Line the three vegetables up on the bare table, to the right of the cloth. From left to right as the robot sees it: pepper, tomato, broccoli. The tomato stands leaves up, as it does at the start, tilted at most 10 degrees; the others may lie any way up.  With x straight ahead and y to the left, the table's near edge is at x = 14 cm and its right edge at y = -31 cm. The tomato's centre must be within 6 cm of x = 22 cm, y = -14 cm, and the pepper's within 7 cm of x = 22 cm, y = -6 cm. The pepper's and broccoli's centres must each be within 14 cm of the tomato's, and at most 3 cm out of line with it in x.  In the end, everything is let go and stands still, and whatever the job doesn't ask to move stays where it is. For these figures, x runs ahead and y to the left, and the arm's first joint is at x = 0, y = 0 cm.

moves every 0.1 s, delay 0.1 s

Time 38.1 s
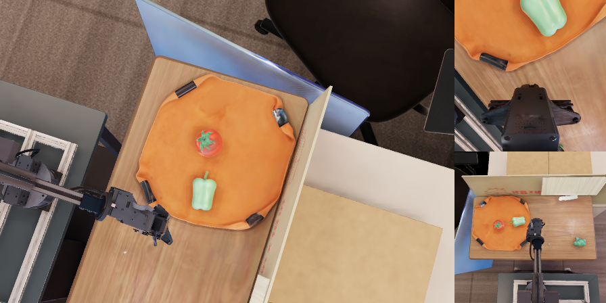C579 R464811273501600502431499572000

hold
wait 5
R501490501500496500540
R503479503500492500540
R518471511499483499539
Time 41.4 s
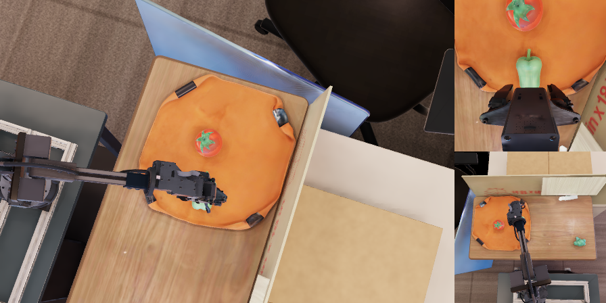C579 R487807287504600504402503519051

R500520505500501500500
R499526503
R498524501
R497521500
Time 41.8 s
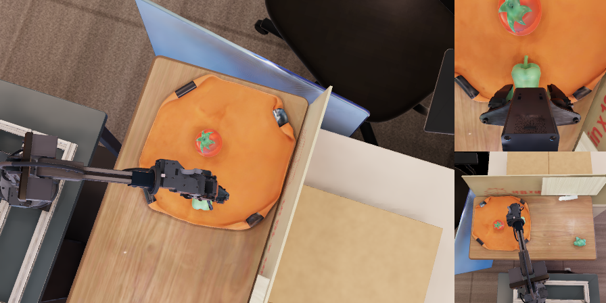C579 R487815288505600503402504519051

R498516500
R498512500
R499506499500501501495
R498503499500501501495
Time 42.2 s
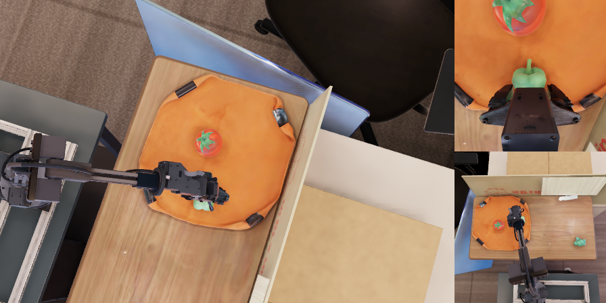C579 R487820288504600503402503519050

R498501500500501500492
R498501500500501501492
R499501499500501501492
R499501499500501500492
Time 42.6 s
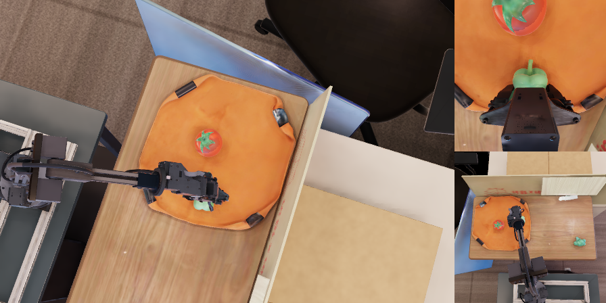C579 R487820288504600503402503519043

R499500499500501500492
R499500500500501501495
R499500500500501500506
hold
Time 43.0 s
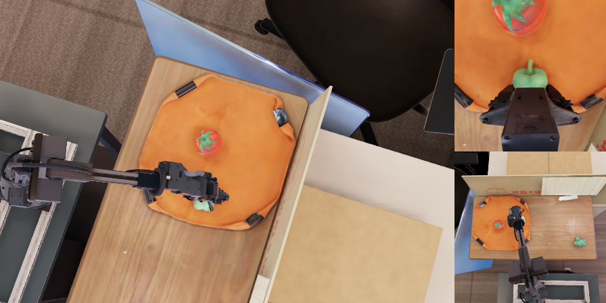C579 R487820288504600503402503519042

hold
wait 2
R498491499
R497481498
R481477489500511500500
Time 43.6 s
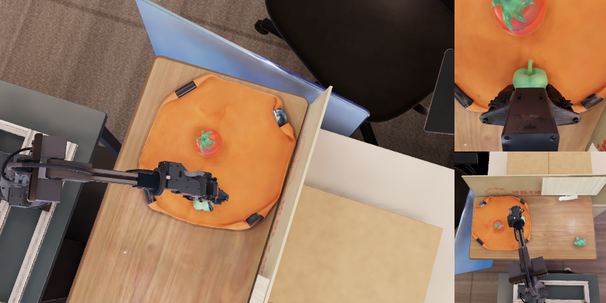C579 R486819288503600503402502520042

R468474480500521499500
R457481473500530499500
R455487468500538498500
R453493468500540499500
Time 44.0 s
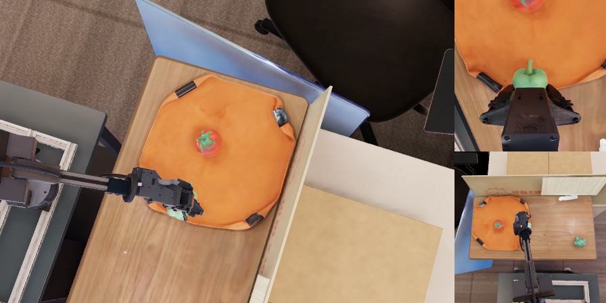C579 R471812281502600502417500555042

R456495468500540498500
R455499469500536498500
R454503468500534498500
R465511475500524499500
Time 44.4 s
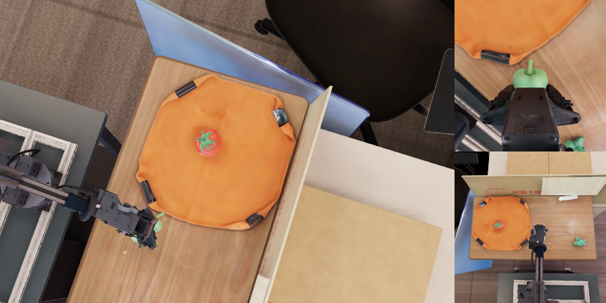C579 R454813270503600501453501588042

R475518481499514499500
R486519490500507500500
R494516496501504501500
R499509499
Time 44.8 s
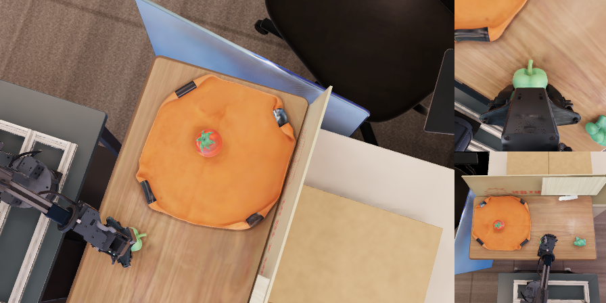C579 R448819265505600498465503594042

R498504500
R499501500500500500514
R499501500500500500508
R500500499500501500505
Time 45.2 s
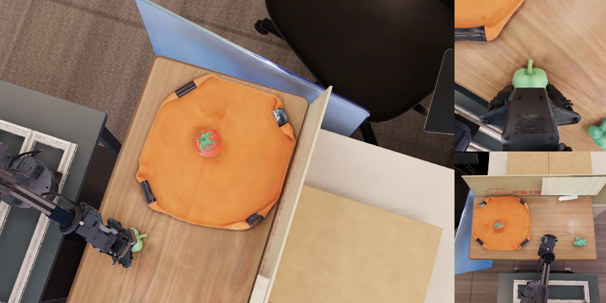C579 R448820265505600499465503594049

hold
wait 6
R499491500
R499481500
R502466502500498499500
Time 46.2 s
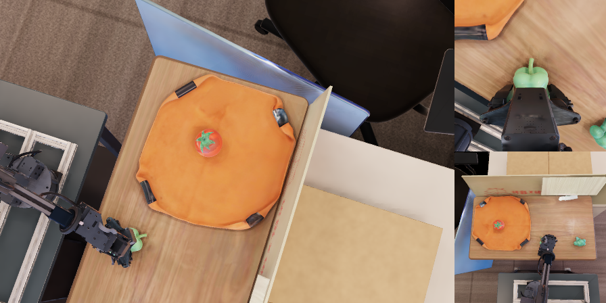C579 R447819266502600501466500594049

R507452503499497498500
R521452517498491497500
R533457532498486496500
R542473548499479497500
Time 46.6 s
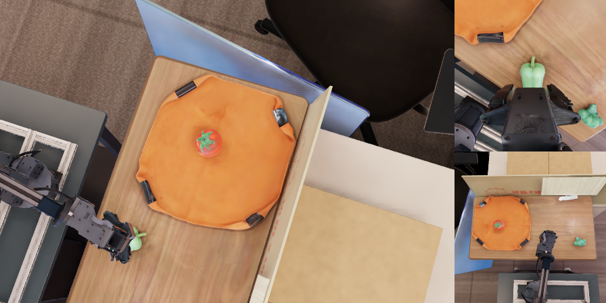C579 R453802271503600501460500592049

R545486554500476498500
R545495556500474500500
R545501557499474502500
R544502557499475502500
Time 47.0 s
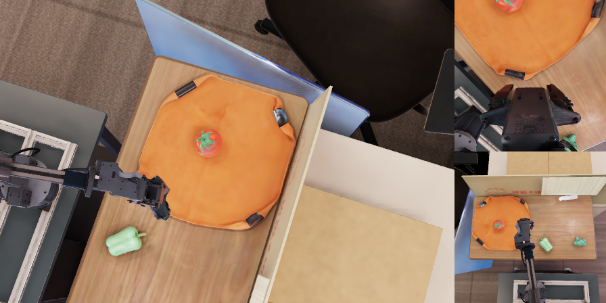C579 R470797290506600502435503576049

R543504557500476502500
R538507552500479502500
R535509547499483502500
R525515536499488502500
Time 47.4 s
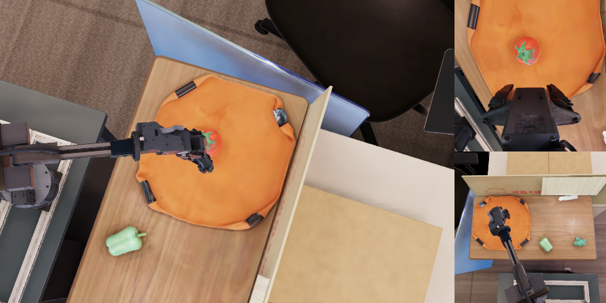C579 R486798309505600503418502557049

R517521526499491501500
R508520514499494501500
R504516507500497500500
R501508503
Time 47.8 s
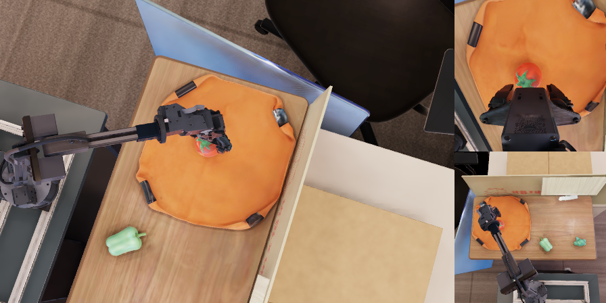C579 R491805315504600503414502552049

R499503502
hold
hold
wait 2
R497506503
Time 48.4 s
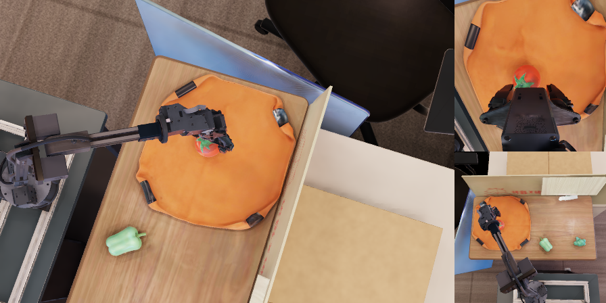C579 R491805315504600503414502551049

R494513504
R495517502
R498518501
R499515501
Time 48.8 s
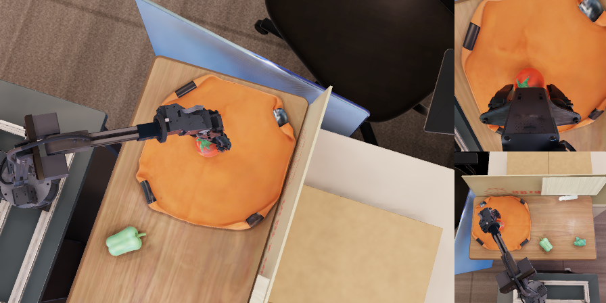C579 R490811316505600503414503550049

R498513500
R499507500
R499504500
R498503500499500501495
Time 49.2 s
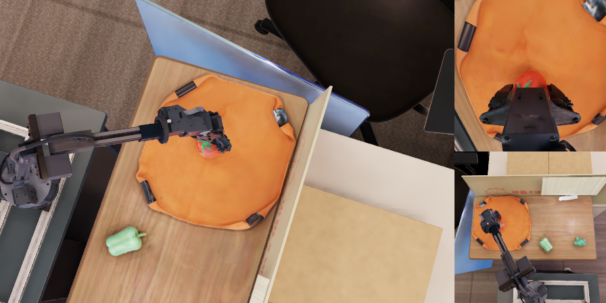C579 R490813316505600503414503550050

R498503500499500501495
R499503500500500501494
R499503500500500501507
R498503499
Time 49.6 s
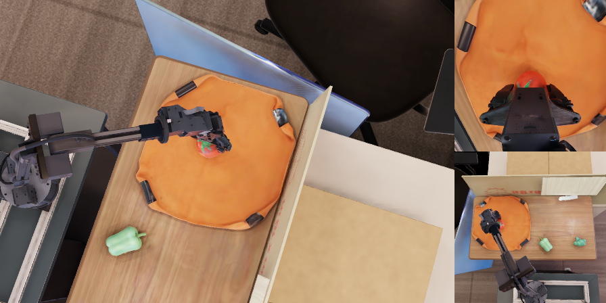C579 R490813316505600503413503550048

R498503499
R499503500
R498503500
R499503500
R499503500
R498503500
R498503500
R499503500
R499503500
R498503500
R498503499
R498503500
R499503500
R499503500
R498502500
R498503499
R499503500
R499503500
R498503499
R498503500
R499503500
R499503500
R498503500
R499502499
R499503500
R498503500500500501514
R498503499
R499503500
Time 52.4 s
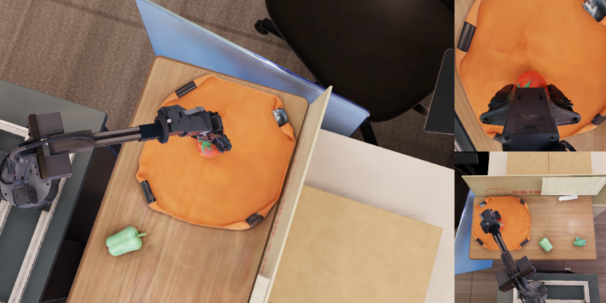C579 R490813316505600503413503550051

R499502500
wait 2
R499503500
R499504500
R499504500
R499503500
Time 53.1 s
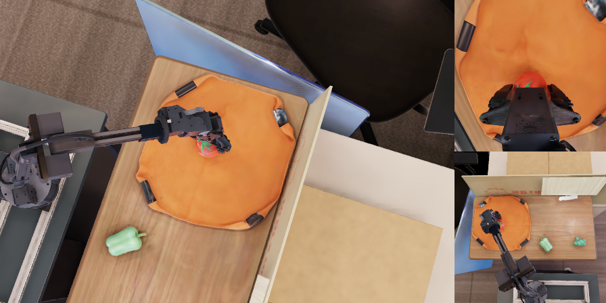C579 R490814316505600503413503550051

R499503500499500501495
R499502500499500501495
R499502500500500501494
R499502500500500501507
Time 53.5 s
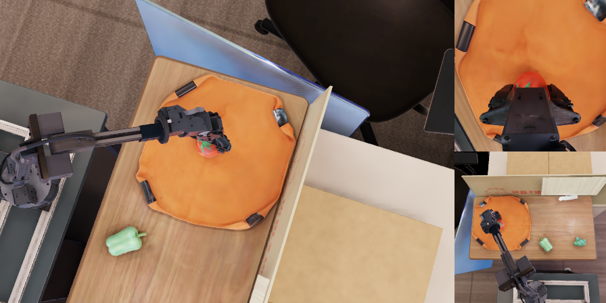C579 R490814316505600503413503550049

R499502500
R499502499
R499502499
R499502500
R499502500
R499502499
R499502499
R499502500
R499502500
R499502499
R499502500
R499502500
R499502499
R499502500
R499502500
R499502499
R499502499
R499502500
R499502500
R499502499
R499502500
R499502500
R499502499
R499502500
R499502500
R499502499
R499492500
R499481499
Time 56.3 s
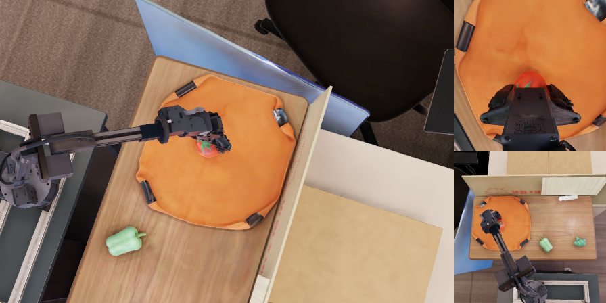C579 R490814316505600503413503550049

R496465494
R495453490
R486456474501501496500
R477466460501501496500
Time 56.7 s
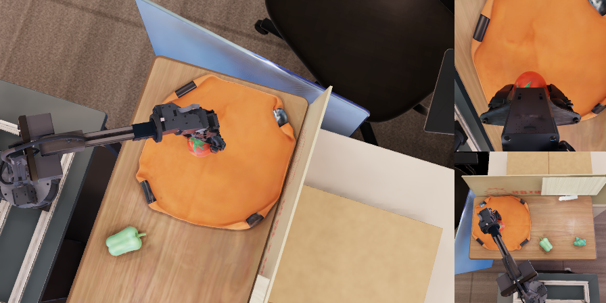C579 R486802313503600502412501547049

R469479448500503498500
R468488445500503498500
R467492445500503498500
R466493444500504498500
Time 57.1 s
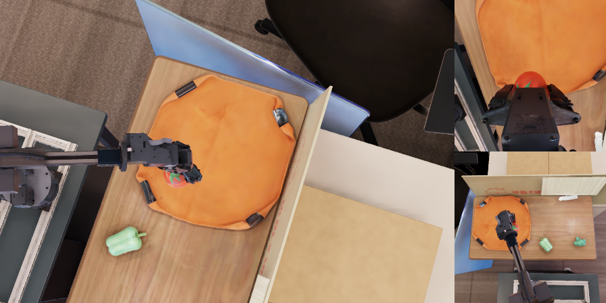C579 R473798293501600502411500546049

R467494445500505498500
R467494445500505497500
R466495445500505497500
R465496445500506498500
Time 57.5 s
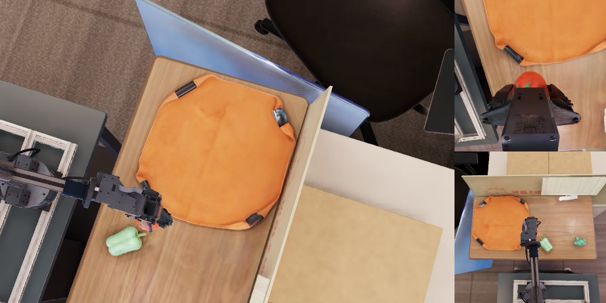C579 R460797273502600502410501544049

R464498445500506499500
R464500445500506499500
R467510450500507499500
R468520454500507499500
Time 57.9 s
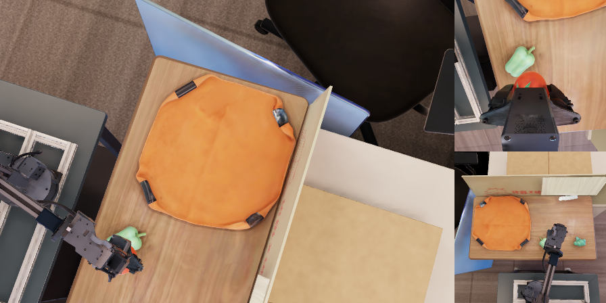C579 R448798253504600501411503546049

R479528473500505500500
R489534489501505501500
R496528498
R499520500
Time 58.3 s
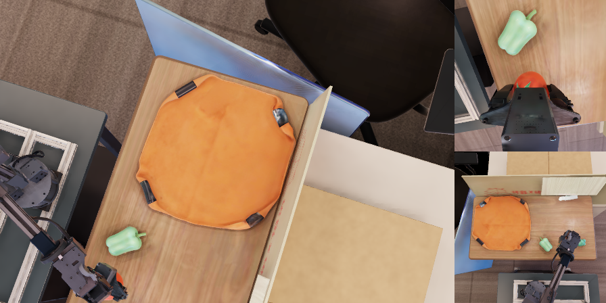C579 R442810246504600501413503549049

R500510500
R499503500
R500499500500500499514
hold
